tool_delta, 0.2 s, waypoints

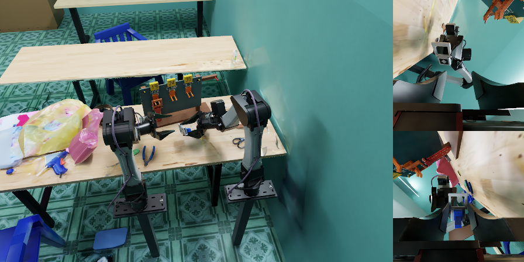R -57 873 860, -91 36 22, 25 87 -42, 50. L -120 816 836, 86 15 49, -13 -87 48, 67. Camera 974, 0 72 70, 100 0 0

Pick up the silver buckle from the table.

R496462522505473522487 L500500500
